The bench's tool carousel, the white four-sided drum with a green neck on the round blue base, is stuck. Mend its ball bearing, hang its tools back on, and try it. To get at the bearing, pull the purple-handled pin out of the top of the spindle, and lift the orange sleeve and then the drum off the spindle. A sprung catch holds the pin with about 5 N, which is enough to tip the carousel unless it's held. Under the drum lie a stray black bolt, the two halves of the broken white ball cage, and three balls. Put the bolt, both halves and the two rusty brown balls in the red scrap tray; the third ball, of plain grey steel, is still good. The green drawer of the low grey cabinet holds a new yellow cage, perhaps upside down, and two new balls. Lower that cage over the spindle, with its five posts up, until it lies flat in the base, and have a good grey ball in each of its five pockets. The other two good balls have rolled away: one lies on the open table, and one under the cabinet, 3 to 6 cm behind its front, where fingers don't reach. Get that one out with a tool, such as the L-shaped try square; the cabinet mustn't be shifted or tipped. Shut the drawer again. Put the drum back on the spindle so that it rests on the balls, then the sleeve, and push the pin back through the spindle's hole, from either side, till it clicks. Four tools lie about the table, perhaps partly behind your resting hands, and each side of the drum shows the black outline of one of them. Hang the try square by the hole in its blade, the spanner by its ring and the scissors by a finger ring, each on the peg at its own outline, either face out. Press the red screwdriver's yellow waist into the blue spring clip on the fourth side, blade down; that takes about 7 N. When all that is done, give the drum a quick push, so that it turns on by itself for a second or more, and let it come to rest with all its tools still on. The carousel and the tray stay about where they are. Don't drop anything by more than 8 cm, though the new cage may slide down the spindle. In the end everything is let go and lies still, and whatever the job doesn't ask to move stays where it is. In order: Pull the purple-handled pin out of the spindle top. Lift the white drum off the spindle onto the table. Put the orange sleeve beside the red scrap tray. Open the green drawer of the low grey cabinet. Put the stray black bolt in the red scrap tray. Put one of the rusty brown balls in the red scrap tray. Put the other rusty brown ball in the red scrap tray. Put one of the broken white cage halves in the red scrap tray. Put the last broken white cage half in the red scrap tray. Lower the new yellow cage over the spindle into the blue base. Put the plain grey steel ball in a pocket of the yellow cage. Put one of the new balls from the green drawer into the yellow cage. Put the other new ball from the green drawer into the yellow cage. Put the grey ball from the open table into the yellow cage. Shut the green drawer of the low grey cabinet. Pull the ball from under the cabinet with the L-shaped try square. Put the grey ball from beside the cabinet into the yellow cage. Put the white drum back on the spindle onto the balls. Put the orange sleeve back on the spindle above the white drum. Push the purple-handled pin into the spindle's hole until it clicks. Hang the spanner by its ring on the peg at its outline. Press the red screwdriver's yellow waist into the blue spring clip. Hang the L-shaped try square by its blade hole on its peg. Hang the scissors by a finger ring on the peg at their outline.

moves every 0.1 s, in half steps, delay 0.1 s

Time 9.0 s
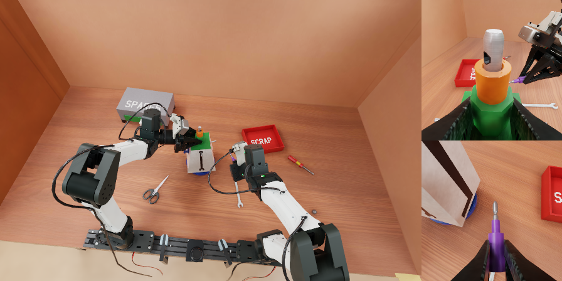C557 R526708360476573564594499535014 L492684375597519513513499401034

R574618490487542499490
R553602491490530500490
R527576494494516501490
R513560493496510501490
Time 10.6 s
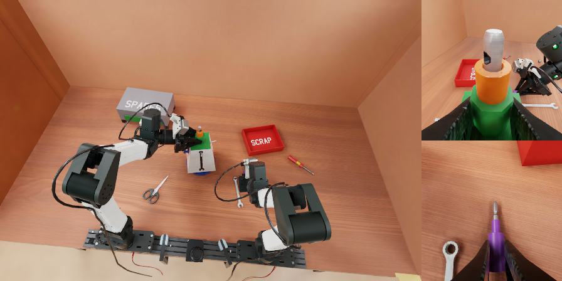C557 R539732358492577563599500513014 L492684375597519513513499401034

R498498502500500500520
R498498502500500500516
hold
hold
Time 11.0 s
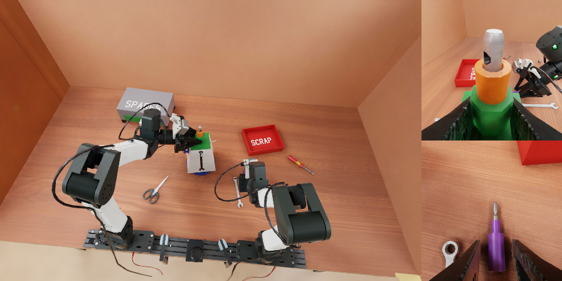C557 R539733358492577563599500513033 L492684375597519513513499401034

hold
R496454517506500501500
R495410532513500501500
R477362546521494504500
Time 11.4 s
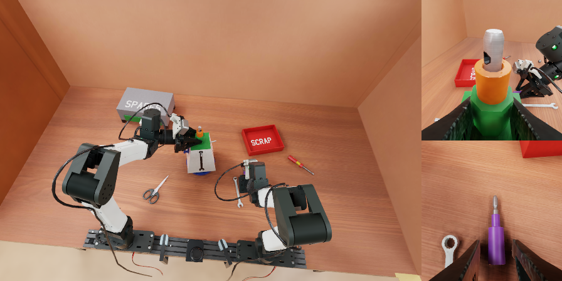C557 R539732357492579560599500512034 L492684375597519513513499401034

R461342547523490503500
R439338542519484502505
R423334543517480503505
R414336549515474503507
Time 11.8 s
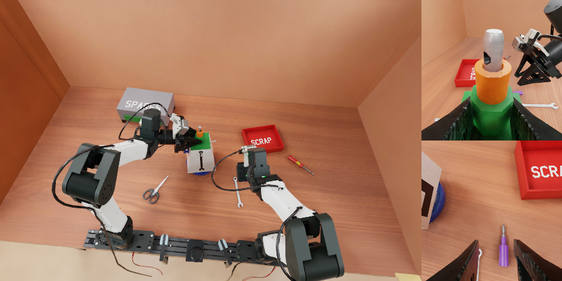C557 R532710362488576564598500519037 L492684375597519513513499401034

R412344549513472503505
R410348548513468503507
R405354545513466501505
R398352540513464501500
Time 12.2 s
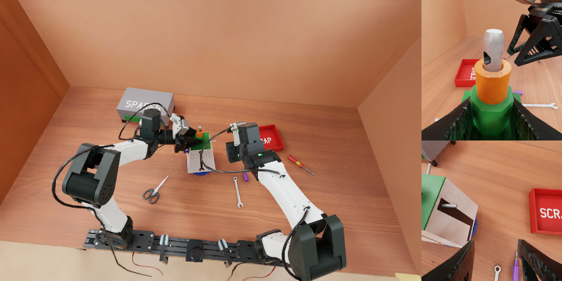C557 R519685370478573565595500531046 L492684375597519513513499401034

R392352539513462503500
R391372535513468503500
R392394531511472502500
R393444517506478501500
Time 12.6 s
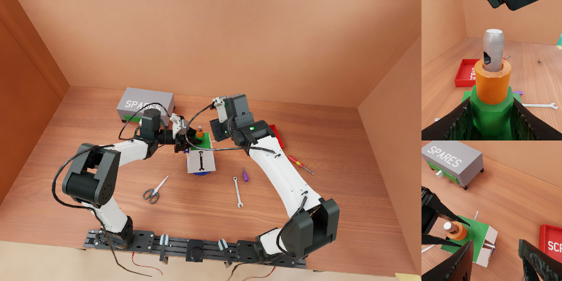C557 R503662377467569564589500546047 L492684375597519513513499401034

R398480510506482501500
R425518502502488498500
R460514504
R487502505
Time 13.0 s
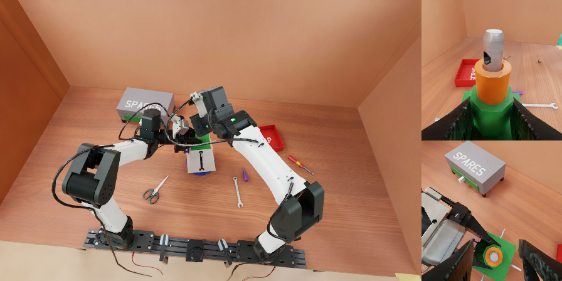C557 R487661378460569560583500555047 L492684375597519513513499401034

R495494503
R494494501
R494494501
R494494501
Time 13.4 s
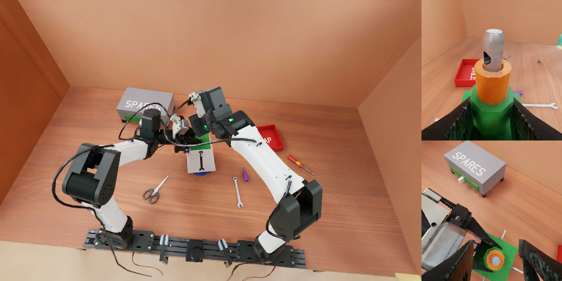C557 R487661378460569561584499555047 L492684375597519513513499401034

R496496501
R498496500
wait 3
R495496507497484497500
R492494510494466491500
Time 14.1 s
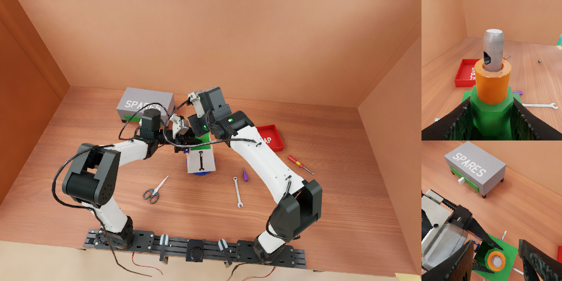C557 R486661379460568561583499555047 L492684375597519513513499401034

R491500504491438486500
R491506498491416486500
R487504488497404497500
R481500479501400506500
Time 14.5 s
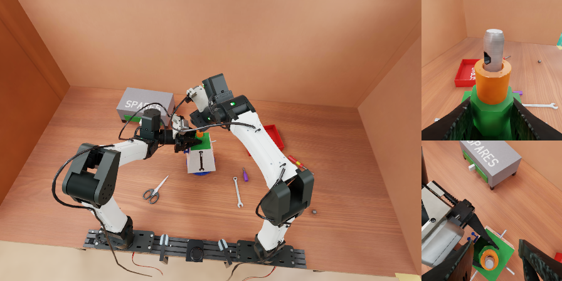C557 R487662380453576544567498574047 L492684375597519513513499401034

R480502474504418511500
R478502474507436515500
R484512475505458513500
R493524477502474508500
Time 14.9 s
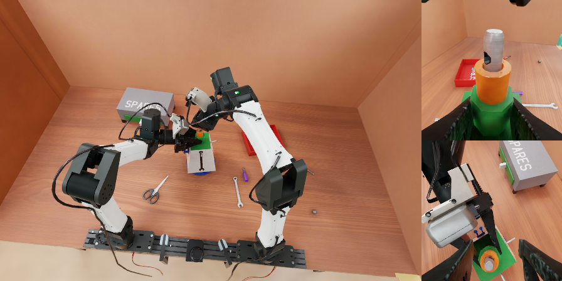C557 R485663379439575525538499593047 L492684375597519513513499401034

R500528482497484505500
R504520483497490503500
R505504487499492504500
R505504487497494505500
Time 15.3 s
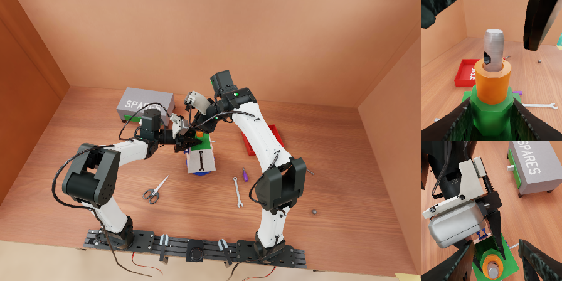C557 R483666378437574522531499595047 L492684375597519513513499401034

R505504487497494505500
R507504486497494503500
R506498489
R504494491
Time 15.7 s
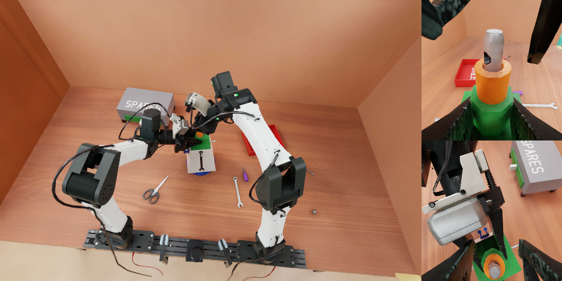C557 R484667377436574520530500595047 L492684375597519513513499401034

R502496491
R503496493
R503496495
R502498498
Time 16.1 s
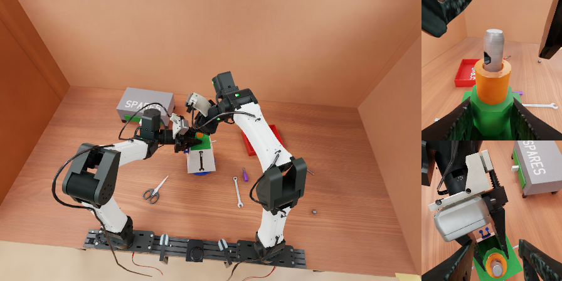C557 R484666376435573519528501596047 L492684375597519513513499401034

hold
hold
hold
R507508496502502502500
R515514493507502503500
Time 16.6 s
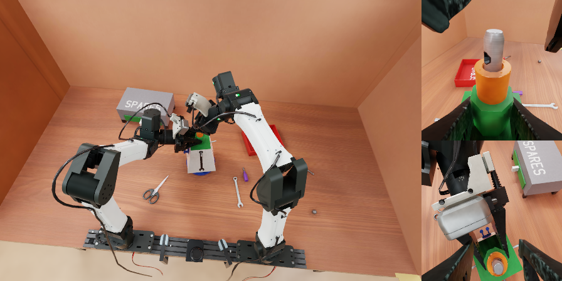C557 R484666376435573519528501596047 L492684375597519513513499401034

R512532497505502503500
R507550503
R501558506498500498500
R499556506493500497500
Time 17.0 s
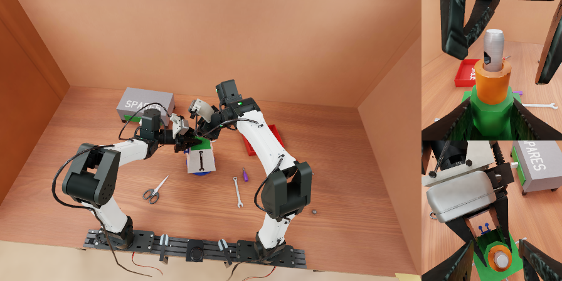C557 R486672375434572521529499596047 L492684375597519513513499401034

R498532509
R496522511
R496516511
R496516511
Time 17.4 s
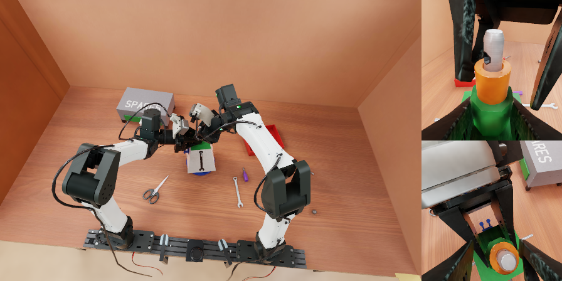C557 R486676374435573520529501596047 L492684375597519513513499401034

R496516511
R496516511
R498516509
R499516506
R499508504
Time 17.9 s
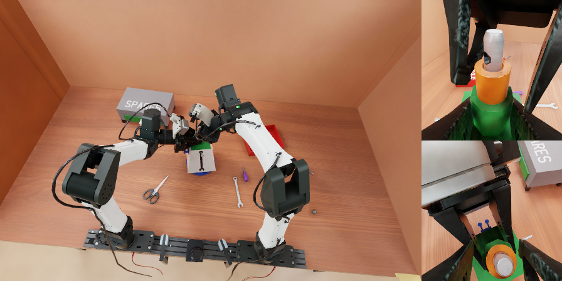C557 R486677375435573520529501596047 L492684375597519513513499401034

R498504502
R498504502
R498504502
R498504502
R498504502
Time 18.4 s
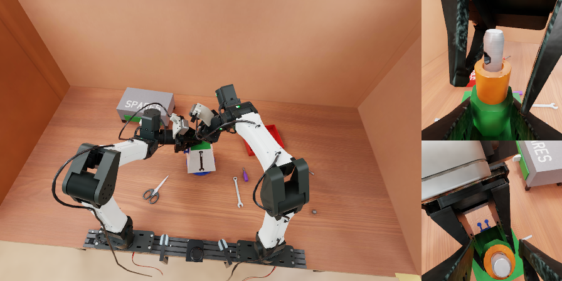C557 R486677375434573519529501596047 L492684375597519513513499401034

R498504502
R498504502502500498467
R500504502502500498467
R500500502502500498484
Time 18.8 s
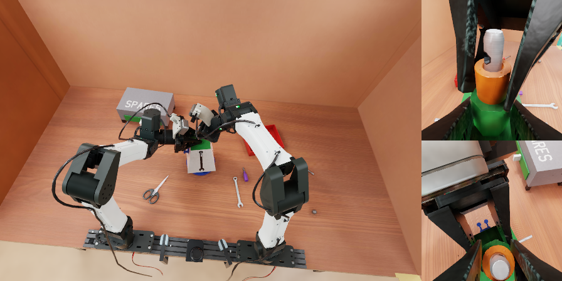C557 R486678376434573519529501596027 L492684375597519513513499401034

R502498500502502498490
R502496500502502498490
R502498500500502498490
R499482506
R497468513
R495454513
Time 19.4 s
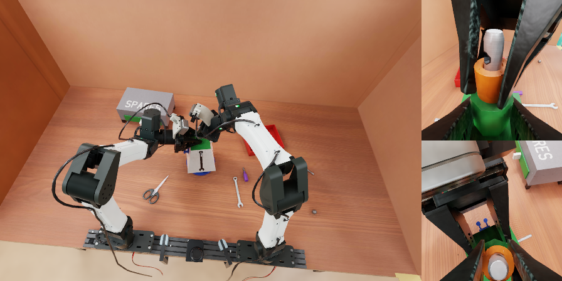C557 R486678376436574518529502596024 L492684375597519513513499401034

R497440513507500503490
R496426511509502506490
R496412509510502510490
R496398509513502512490
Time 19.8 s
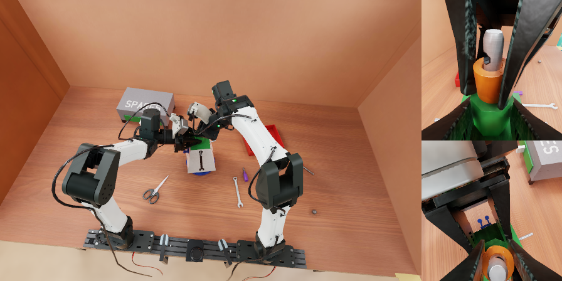C557 R486678376439578514528504596024 L492684376597519513514499401034

R496382509515502515490
R500362510518504519490
R504342509521504522490
R533356503523504524490
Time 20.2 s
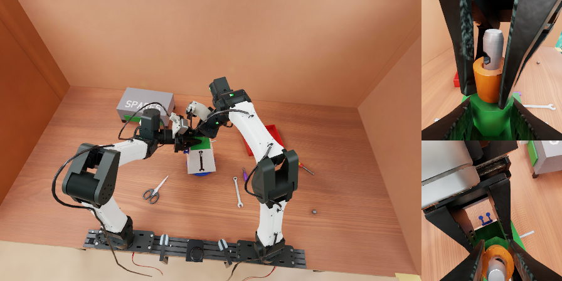C557 R486678376444582509528509596024 L492684375598518512513496401034

R563374499528504527490 L500506502507498503490
R600432497528504525490 L498504502509498502490
R629514499521504512490 L493504508507496503490
R650588505511516496490 L490502510502494502490
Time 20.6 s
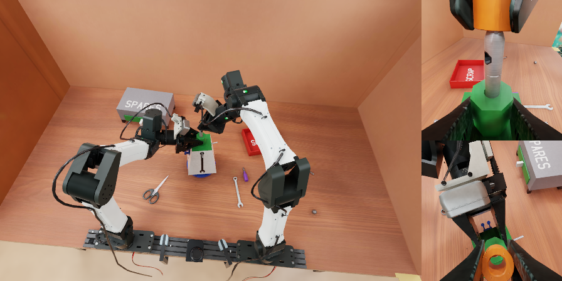C557 R494667376434574516528505596024 L493684374598518510510497401034

R622614495505516495490 L496500509502494502490
R601608485501540494490 L496500511500494502490
R599590485503566493490 L496500511500494502490
R599578485499588496490 L496500511500494502490
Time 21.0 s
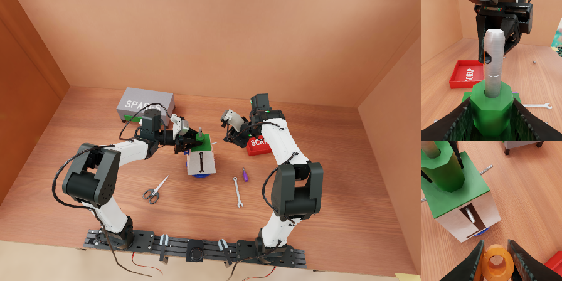C557 R518692378445577532548498588024 L493684374598518509510498401034

R597578485494602499490 L496500511500494502490
R598584487493610506490 L496500509500494502490
R599590487494614509490 L498500509500494502490
R605602486497614513490 L498500509502494502490
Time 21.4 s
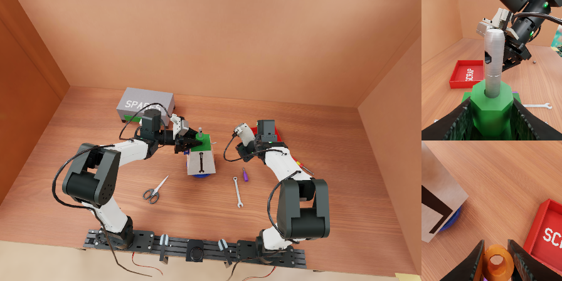C557 R530705378465576555580494560024 L493684374598518509510498401034

R612614486499614515490 L498500509502494502490
R595608486499592515490 L498502509500494502490
R578604481495572513490 L497502507
R548574486496544509490 L497502507
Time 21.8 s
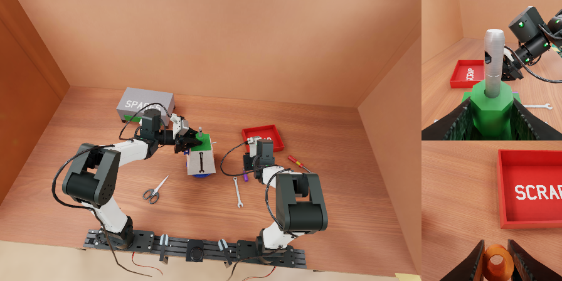C557 R544723378493573568599497514024 L493684374598518510511497401034

R527550490499526506490 L497502507
R515526493501514506490 L497502507
R509512492499510504490 L497502507
R507502494501506504490 L497502507
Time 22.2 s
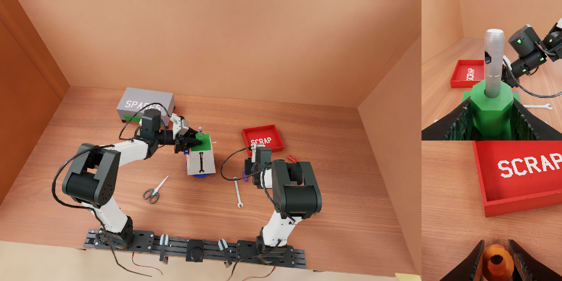C557 R548732377500573568600498502024 L493684374598518510511497401034

R505498497501506504490 L497502507
R503498497501504504490 L497502507
R503498497 L499502506
R503498497 L497502507
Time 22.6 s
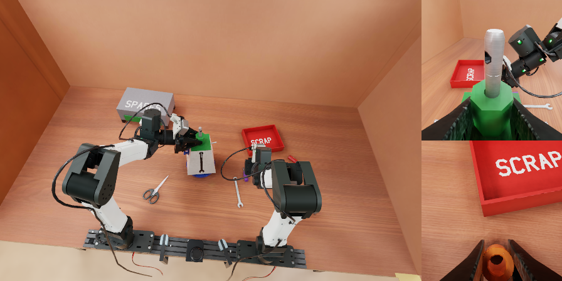C557 R548732376501573568600499500024 L493684374598518510511497401034

L497502507
L497502507
R498496500 L497502507
R498494500 L499502506
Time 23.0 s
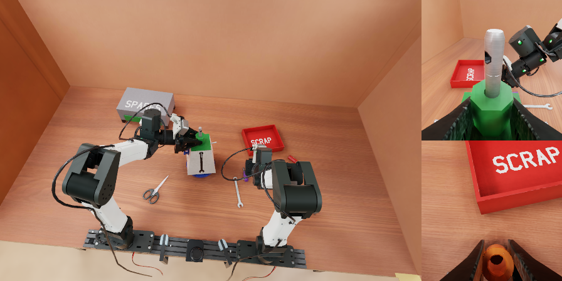C557 R549732376501574567600500499024 L493684374598518510511497401034

R498494502 L497502507
R499494504 L497502507
R501494504 L497502507
R501494504 L499502504
R500494502 L497502507
R498494502 L497502507
R498496502 L499502504
L497502507
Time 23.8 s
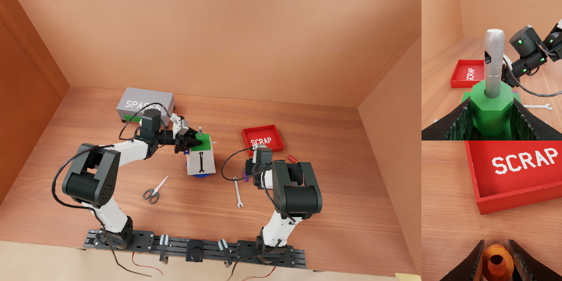C557 R549732376501573568600500498024 L493684374598518510511497401034

L497502505
L499502504
L499502504
L497480503506498501506
L496456501510498500500
L498452500508498500500
L502450502510500498500
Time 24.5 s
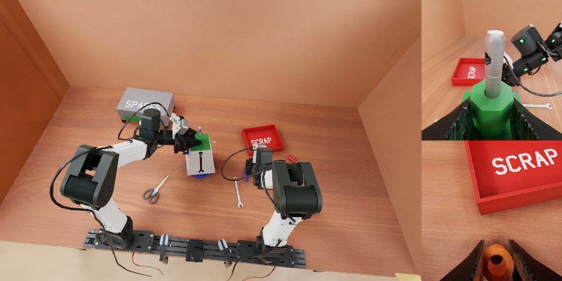C557 R549732376501573568600500498024 L492684374597520513514495401034

L507448503509506496500
L511446502509508494500
L510446500511508494500
L514446497513510493500
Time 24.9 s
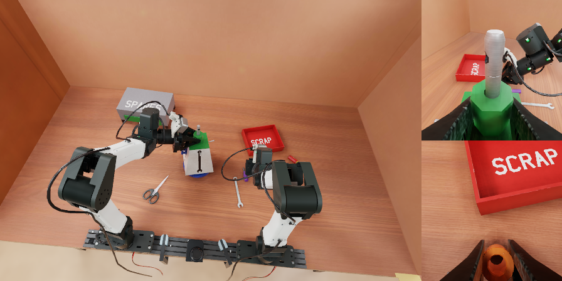C557 R549732376501573568600500498024 L491684375596523516518494402034

L513446495513512493500
L513446495512512491500
L515446493514512491500
L516448490514514491500
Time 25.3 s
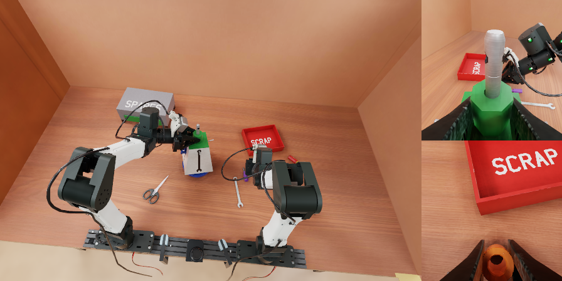C557 R549732376501573568600500498024 L490683376596524517519493402034

L516450490512514491500
L516450490512512491500
L514456489512512491500
L513466483509512492500
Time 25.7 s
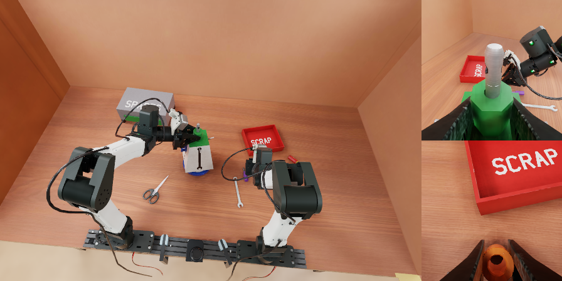C557 R549732376501573568600500498024 L490681378596523517519495402034

L511474483507512494500
L507480486503508495500
L502490491
L501500494
